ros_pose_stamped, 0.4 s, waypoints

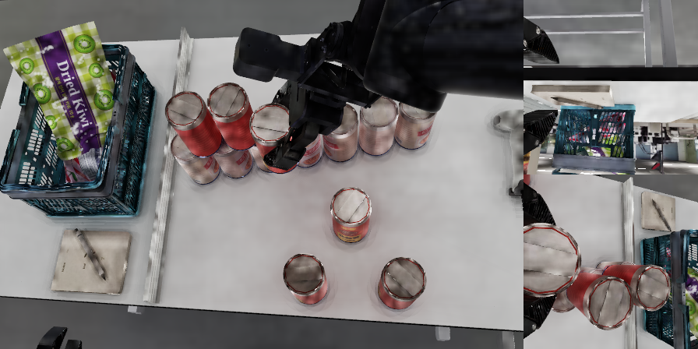R 475 -108 215, 3 53 -84, 100 -5 0, 64. L 183 289 32, 95 -4 -31, 31 -2 95, 54. Camera 145 -206 866, 38 16 -91, 3 -99 -16
right_pose: {position: {x: 0.4747, y: -0.1077, z: 0.2147}, orientation: {x: -0.697, y: -0.660, z: -0.201, w: 0.193}}
right_gripper: {position: 0.0643}
left_pose: {position: {x: 0.1835, y: 0.2891, z: 0.0323}, orientation: {x: 0.585, y: 0.557, z: 0.409, w: 0.424}}
left_gripper: {position: 0.0540}

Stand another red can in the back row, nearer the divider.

right_pose: {position: {x: 0.4344, y: -0.0988, z: 0.1847}, orientation: {x: -0.699, y: -0.660, z: -0.197, w: 0.190}}
right_gripper: {position: 0.0483}
left_pose: {position: {x: 0.1835, y: 0.2891, z: 0.0318}, orientation: {x: 0.585, y: 0.556, z: 0.407, w: 0.427}}
left_gripper: {position: 0.0548}
